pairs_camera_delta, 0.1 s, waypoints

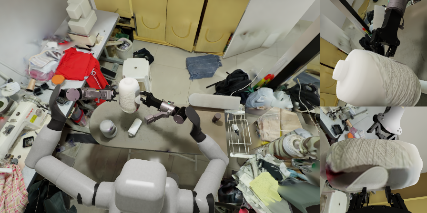R -103 -56 990, -85 -39 35, 6 -74 -67, 37. L -239 -75 977, 66 -7 74, 0 99 10, 0. Camera 1144, 2 -45 -89

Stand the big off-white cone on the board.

R: position x=-24 y=+8 z=-10 rotation rx=-0.4 ry=-2.0 rz=-1.9 grip=-1 | L: position x=+6 y=+4 z=-5 rotation rx=+0.1 ry=+1.6 rz=+1.7
